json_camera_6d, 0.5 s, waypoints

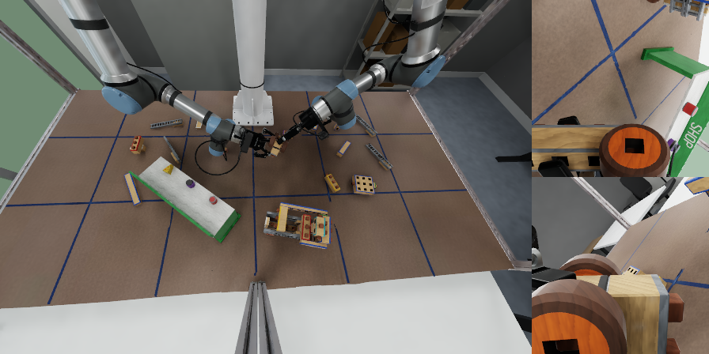R 52 -134 775, 92 30 25, -37 85 38, 54. L 62 -154 694, -78 53 33, -16 34 -93, 31. Camera 809, 5 -42 -91
{"right": {"position": [0.052, -0.134, 0.775], "rotation": [0.100, 0.442, -0.892, -0.373, 0.847, 0.378], "gripper": 0.054}, "left": {"position": [0.062, -0.154, 0.694], "rotation": [0.605, 0.775, 0.186, -0.156, 0.344, -0.926], "gripper": 0.031}}

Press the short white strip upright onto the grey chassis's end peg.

{"right": {"position": [0.003, -0.150, 0.764], "rotation": [0.108, 0.461, -0.881, -0.414, 0.827, 0.381], "gripper": 0.054}, "left": {"position": [0.062, -0.155, 0.693], "rotation": [0.604, 0.775, 0.186, -0.155, 0.343, -0.926], "gripper": 0.000}}
